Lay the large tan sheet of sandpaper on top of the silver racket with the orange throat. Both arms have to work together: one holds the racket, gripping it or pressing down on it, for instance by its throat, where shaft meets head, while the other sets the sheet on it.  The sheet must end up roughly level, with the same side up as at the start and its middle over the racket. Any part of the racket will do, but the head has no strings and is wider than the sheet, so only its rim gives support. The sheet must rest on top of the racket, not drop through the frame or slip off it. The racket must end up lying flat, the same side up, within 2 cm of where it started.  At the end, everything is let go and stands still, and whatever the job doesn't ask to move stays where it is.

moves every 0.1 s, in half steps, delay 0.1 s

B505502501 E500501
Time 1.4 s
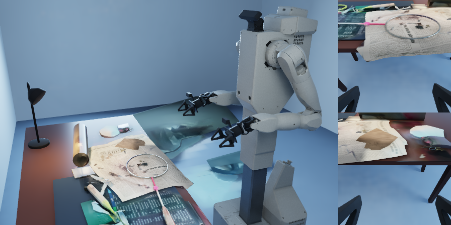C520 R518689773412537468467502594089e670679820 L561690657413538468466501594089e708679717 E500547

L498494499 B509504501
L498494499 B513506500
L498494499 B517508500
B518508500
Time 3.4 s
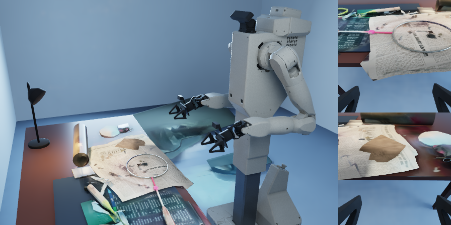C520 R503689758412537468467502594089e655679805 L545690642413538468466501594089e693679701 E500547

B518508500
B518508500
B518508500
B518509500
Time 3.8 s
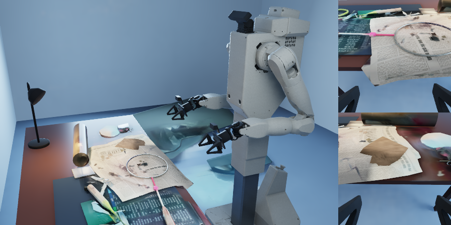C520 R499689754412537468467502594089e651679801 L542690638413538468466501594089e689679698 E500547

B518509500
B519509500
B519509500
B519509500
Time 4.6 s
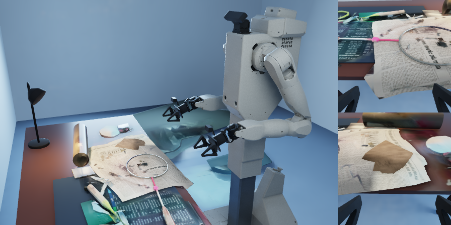C520 R492689747412537468467502594089e644679794 L535690631413538468466501594089e682679691 E500547

B518508500
B518509500
B518509500
B518509500
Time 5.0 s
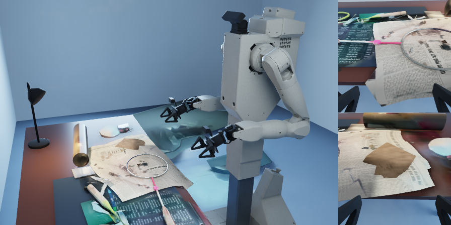C520 R489689743412537468467502594089e641679790 L531690628413538468466501594089e678679687 E500547

B518509500
B518509500
B519509500
B519509500
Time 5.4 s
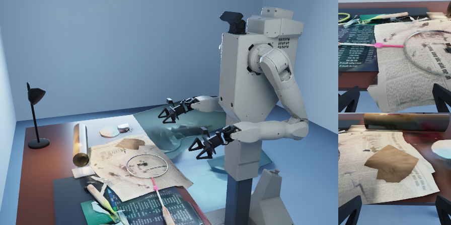C520 R485689740412537468467502594089e637679787 L528690624413538468466501594089e675679684 E500547

B519508500
B518508500
B518508500
B518509500
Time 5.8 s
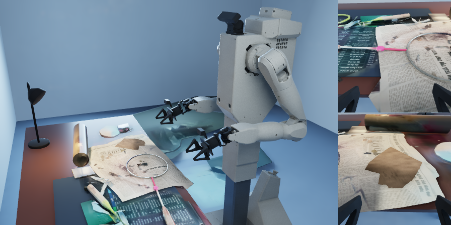C520 R482689736412537468467502594089e633679783 L524690621413538468466501594089e671679680 E500547

B518509500
B518509500
B518509500
B518509500
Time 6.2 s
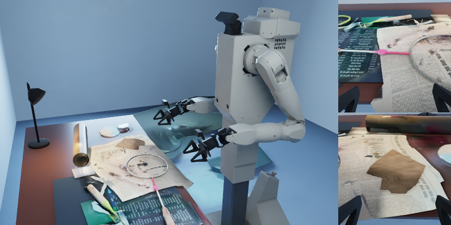C520 R478689733412537468467502594089e630679780 L520690617413538468466501594089e668679677 E500547

B518509500
B519509500
B519508500
B519508500
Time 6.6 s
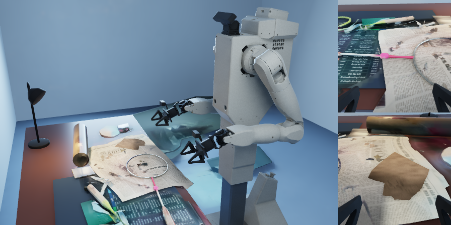C520 R475689729412537468467502594089e626679776 L517690613413538468466501594089e664679673 E500547

B518508500
B518509500
B518509500
B518509500
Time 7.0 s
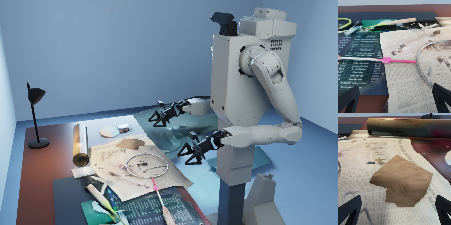C520 R471689726412537468467502594089e623679773 L513690610413538468466501594089e661679669 E500547

B518509500
B518509500
B514507500
B509504500
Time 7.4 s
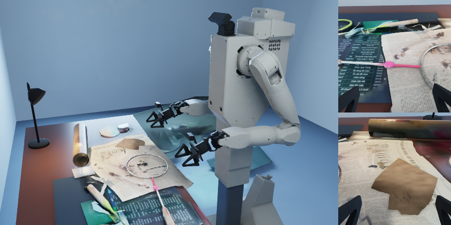C520 R467689722412537468467502594089e620679769 L510690606413538468466501594089e657679666 E500547

B505502500
hold
hold
hold
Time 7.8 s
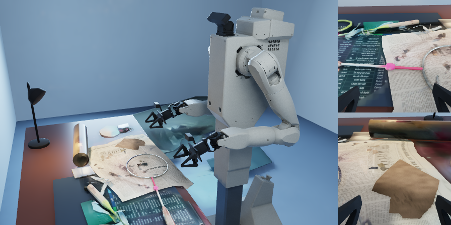C520 R466689721412537468467502594089e617679769 L509690605413538468466501594089e656679663 E500547

R483502506505490493495 L494502487496516494500
R466506511511478487495 L486506474493530489500
R448502519515474488491 L486504458490534488492
R460494515510486495494 L489498462490522492492
R467498509507484492500 L487498472490524492500
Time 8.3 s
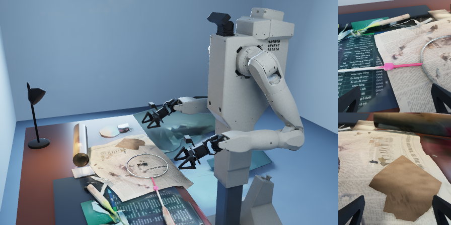C520 R460690723420545461455499589080e607681778 L507691601411542482482506598083e657679649 E500547

R468508505507478486495 L484504479493530489500
R471502510509484493495 L489506477493522491500
R457492523511486498500 L491504460491522490500
R464502510510478489494 L485502467491532490492
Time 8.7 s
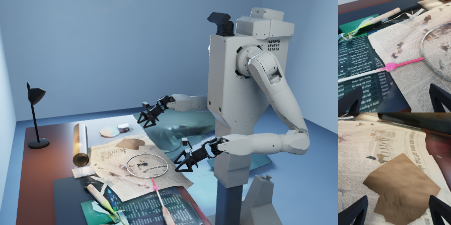C520 R455691725429553454445498583074e593681787 L505692597412547495500510600081e656677631 E500547

R457510512513474483494 L481500470491536490492
R459494519510486495500 L489500462490522492500
R462494516508486495495e424472561 L486498463491524490500
R467506507509478486495e410462571 L484502468492532488500
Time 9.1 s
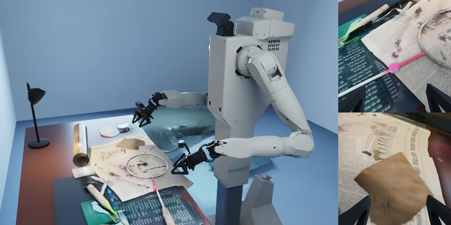C520 R448692727439560449434497575066e578678798 L502692592416553510520514597073e653673612 E500547

R459514513515470482492e385448581 L482506463490538488491
R434496533518472487494e370438580 L481498442485536488491
R433494531518470487491e366428574 L480494446487536489491
R439500526517470483495e367422566 L479496454490536488500
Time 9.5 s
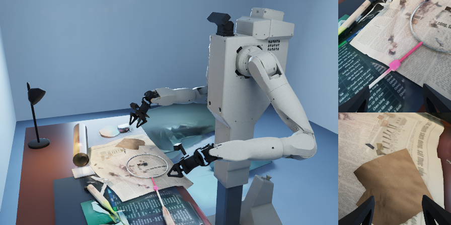C520 R443694728454569444422500563056e562671809 L500694587426561528546515588063e647665594 E500547

R438502528517470483492e367416555 L479498454490536488494
R432498533519470484495e368414545 L478496451487534489500
R430492534518470485492e371414531 L479492447486534491493
R428490533518470485494e375418516 L478490451488530491495
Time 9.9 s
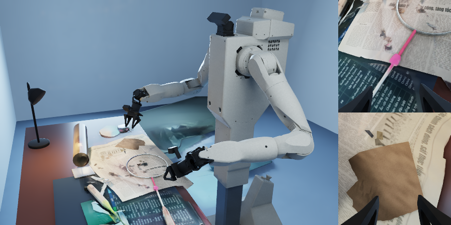C520 R436697730474579444412505548045e543659818 L497696581442569543569514571056e636657579 E500547

R443490526512478490500e409438509 L482490461491520495500
R443494528513476488495e406440499 L482492463493522495500
R440492529515474488495e408442489 L486498469494526493500
R449488522511484493500e433458490 L489504472495518492500
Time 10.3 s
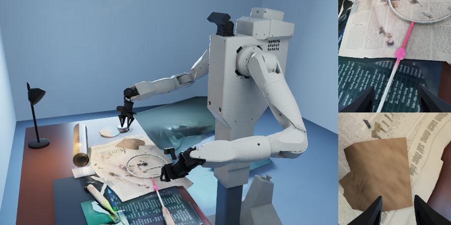C520 R430699733489584446407510535037e528650819 L495696575454573550582513556052e626652572 E500547

R460486515508490496500e452470491 L485488477494508498500
R473484509 L487490476494516498492
R488490504 L490500475494522493492
L486500469494520493495
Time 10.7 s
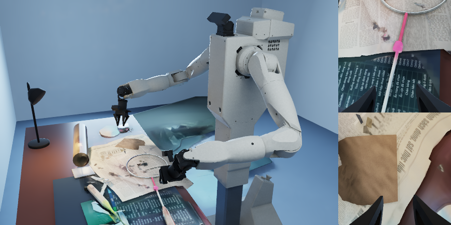C520 R423697735493586450405511530036e520646817 L494697572465577553589510545046e619650569 E500547

L484490479496510499500
L484492486496508499495
L491498490497512497495
L493506491498514495500
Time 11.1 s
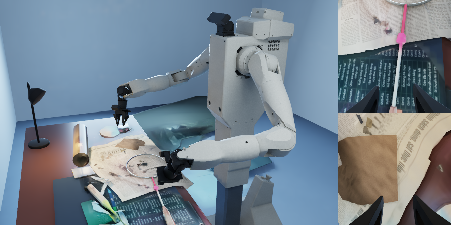C520 R423697735494586450405511530036e520645817 L492695567471580553593510536040e612648568 E500547

L490500488497514497500
L488500485497514497500
L487494489498508499500e475480487
L489494494e490482488
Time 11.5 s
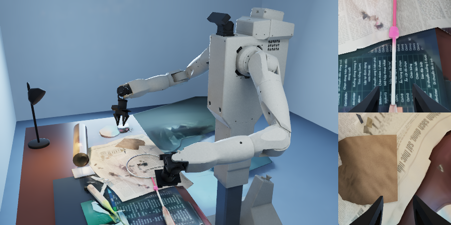C520 R423697735494586450405511530036e520645818 L491698565480581555596506527039e606648567 E500547

Re498490506 L500494494
Re498492506 L501492492
L501500496
R492492504
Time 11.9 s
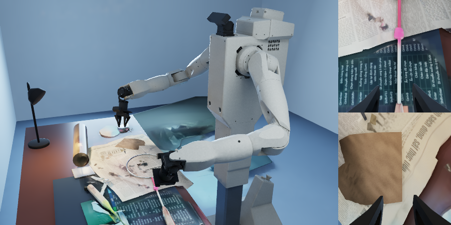C520 R425698735496586450405512529036e520645818 L490696565479581554596507526039e605646566 E500547

hold
hold
hold
hold
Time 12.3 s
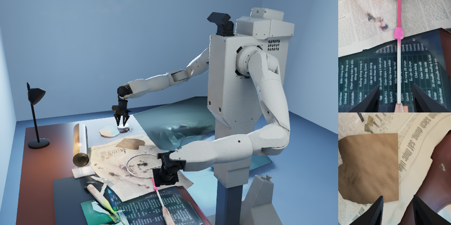C520 R424697736494586450405511530036e520645818 L490696565479581554596507526039e605646566 E500547

hold
R497522480 L500526504
R496546460 L498552510
R496548454 L500560511
R502552448 L499562519
R495546456 L498554516
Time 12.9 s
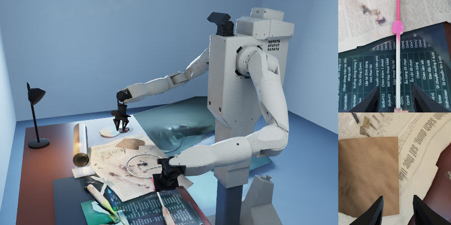C520 R424705729495586450405511530036e519649813 L490704566480582554596507526039e604648568 E500547

R490538462 L497546509
R494522475 L498528506e493502502
R498522482 L499524504e494500500
R498524489 L499524502
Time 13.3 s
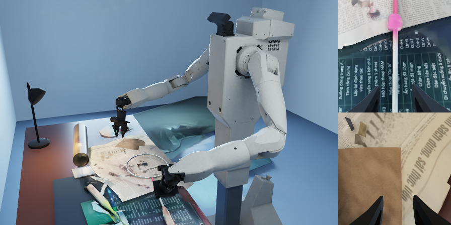C520 R423711723495586449405512529036e518653806 L490714569481582554597506525039e603651570 E500547

R498524493 L497518497
R500520494 L496514500
R502518494 L495514502
R499518497 L494514504
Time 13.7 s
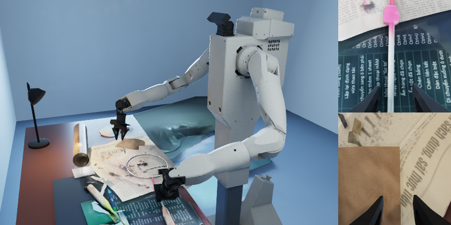C520 R422715722494586449405511530036e518654805 L491717568480582554596506526039e603651571 E500547

R501518498 L497514503
R501516498 L497514501
R501514496 L497512501
R503514499 L497512501
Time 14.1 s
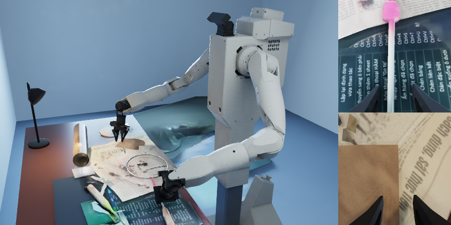C520 R422718722494586449405511530036e518655804 L491720568480582554596506526039e602652572 E500547

R503510499500498500464 L497506503500502500460
R503506499500498500464 L497502501500502500460
R502504501500500500479 L496498500500500500476
R504506501501500498492 L496500499500498500493
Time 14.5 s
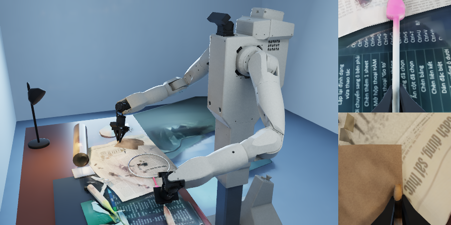C520 R421719722494586449405511529009e518656803 L491721568481582555597506525008e601653572 E500547

R504506500501500498492 L496500500500500500493
R503502499500500500491 L497500501500500500493
hold
hold
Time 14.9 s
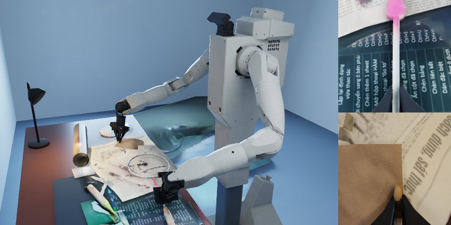C520 R421719722494586449405511529009e518656803 L490721568481582555597506525008e601653572 E500547

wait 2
R510468497
R518434496
R529406491
R527392497
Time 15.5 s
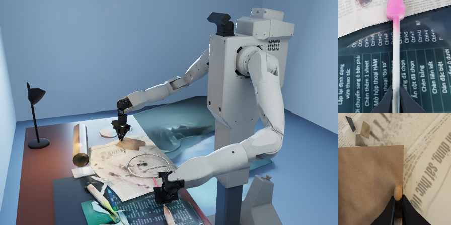C520 R426713720495586449405511529009e519654806 L490721568481582555597506525007e601653572 E500547

R534388495
R541388492
R548394486
R547396481
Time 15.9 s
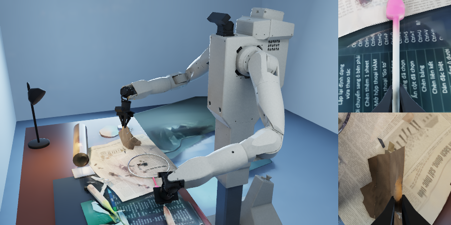C520 R432690718494586449405511529009e519648814 L490721568481582555597506525007e601653572 E500547

R553408460
R553412449e427328565
R544418439502504505492e424338544
R551424425502506505492e424352527
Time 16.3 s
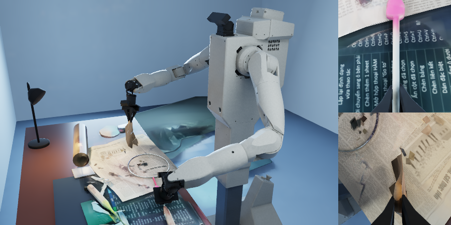C520 R441680711496586448405512527009e515637820 L490721568481582555597506525007e601653572 E500547

R564434413501508503492e422360514
R559448428504508501492e433376509
R562456418504510501492e431388496
R566462409504510501492e430402483
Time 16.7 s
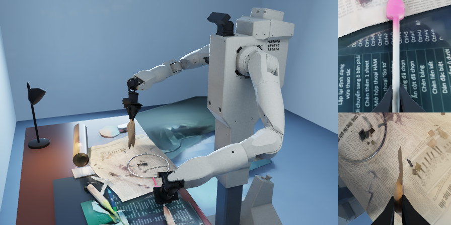C520 R445676703495585448404511527009e508627821 L490721568481582555597506525007e601653572 E500547

R569466400504510501492e428416469
R560470413504510501492e435426469
R564474407504508501492e437444457
R562476401504508501492e438460447
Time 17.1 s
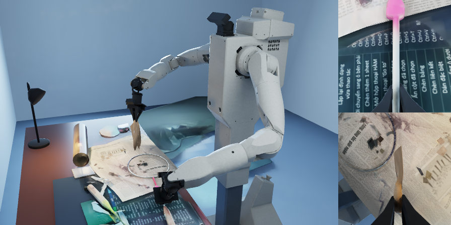C520 R451674694494586449405511530009e502621819 L490721568481582555597506525007e601653572 E500547

R565478392503506503492e438478437
R549478414e449480447
R542476422e459490449
R528478431
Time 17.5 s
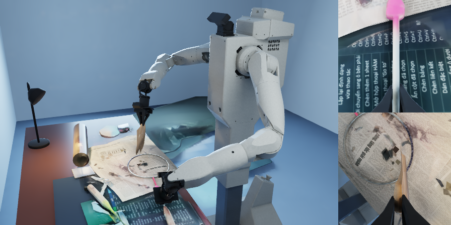C520 R463673679493587451406511533009e494618810 L490721568481582555597506525007e601653572 E500547

R524486434499502504492
R524494451
R531498450500500500492e470484459
R533498444e465478451
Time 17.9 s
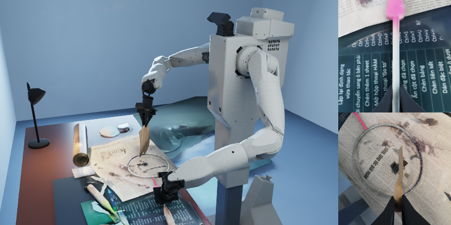C520 R467672668490586451406509534009e489619801 L490721568481582554597506525007e601653572 E500547

R530488430e462482437
R519472437494500504492
R521480444
R526496448e473480447
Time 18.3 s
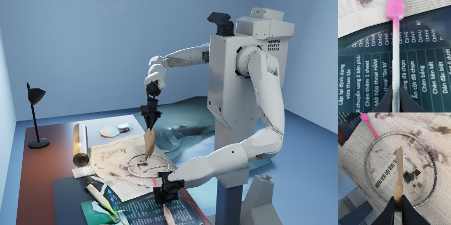C520 R473670657489586451407508535008e483617791 L490721568481582554597506525007e601653572 E500547

R534500436502502501492e467478432
R526488448
R518474440
R523486443497502501492
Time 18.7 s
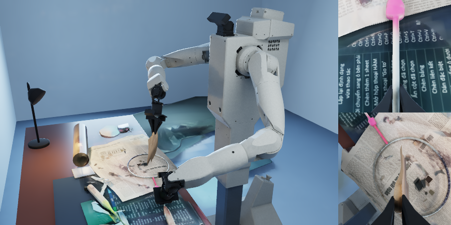C520 R480672647489587452407508535008e479616780 L490721568481582554597506525007e601653572 E500547

R531496435e480490428
R530496449e482480444
R527490450499500502492
R520482439499504504492
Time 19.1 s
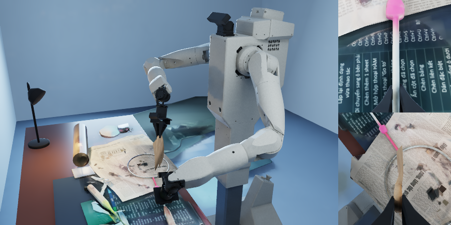C520 R486672637489587452407508536008e476616769 L491721568481582554597506525007e601653572 E500547

R530490432
R532492448
R529494451497500501492e493488444
R525496445e493486438
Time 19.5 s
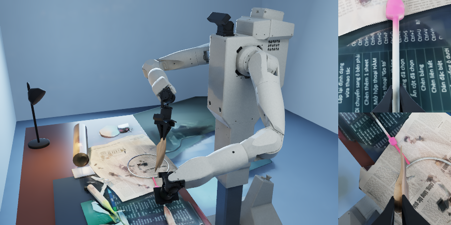C520 R492671626488587452407508537008e475616757 L491721568481582554597506525007e601653572 E500547

R526492435501504503492
R528486447
R530490449
R525496443499504502492
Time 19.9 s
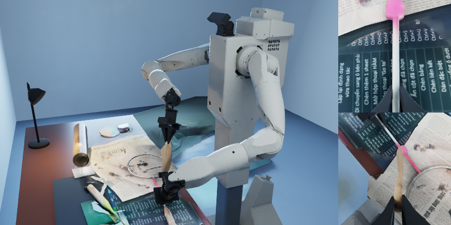C520 R497671616487587452408507538008e475616745 L491721568481582554597506526008e601653572 E500547

R527498433
R532494450
R503520474e503500474
R469548486e504510495
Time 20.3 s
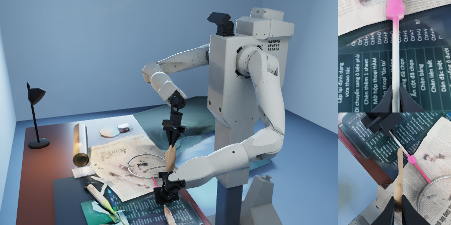C520 R502671605485586452408506539008e477617735 L491721568481582554596506526008e602653572 E500547

R456544496
R460538509
R461540518
R456542522
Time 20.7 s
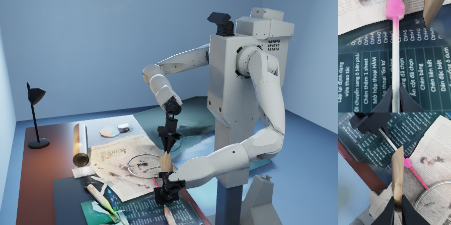C520 R496679604485586451408507540008e477619735 L491721568480582554596506526008e602653572 E500547

R444550530e508534535
R446552529e513540535
R456550526
R453552527
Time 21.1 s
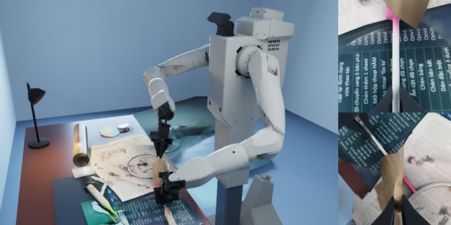C520 R486688608484586451409506540008e478624741 L491721568480582554596506526008e602653572 E500547

R448548525
R448542523e512532524
R450544526e516540525
R455556528
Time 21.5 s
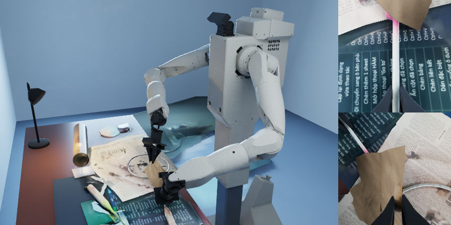C520 R476696612484586451408505540008e480627745 L491721568480582554596506526008e602653572 E500547

R467548524
R465536519
R468528511e512522509
R471526510e514526509
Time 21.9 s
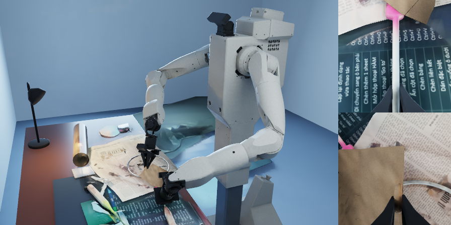C520 R470705616484586452409506540008e481631747 L491721568480582554596506526008e602653572 E500547

R487524512
R493522512
R486516510
R483514506
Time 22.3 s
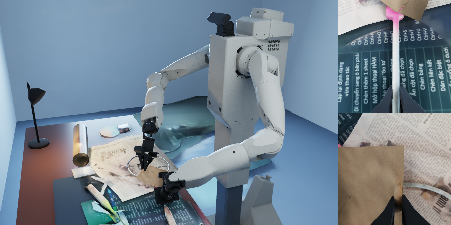C520 R467709617485586452409506540008e483635748 L491721568480582554596506526008e602653572 E500547

R485514507
R490512505e507514503
R490510505e509516504
R493514506
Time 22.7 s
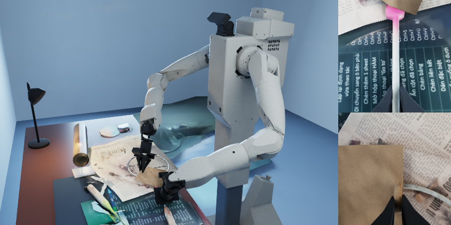C520 R464712618484586452409506540008e484636748 L491721568480582554596506526008e602653572 E500547

R493512508
R492504504
R495500502
hold
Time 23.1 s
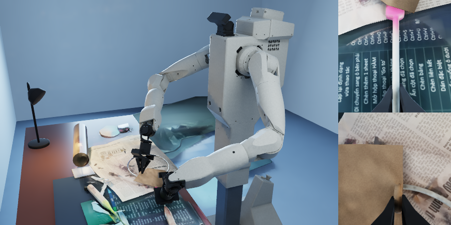C520 R464713619484586452409506541008e484637749 L491721568480582554596506526008e602653572 E500547

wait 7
R500500500500500500520
R500500500500500500520
R500500500500500500516
hold
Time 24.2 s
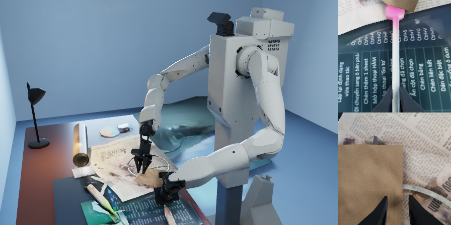C520 R463714619485586452409506541026e484637749 L491721568480582554596506526008e602653572 E500547

hold
hold
hold
R500482500500500500506 L500500500500500500532
R501462503500500500506 L500500500500500500532
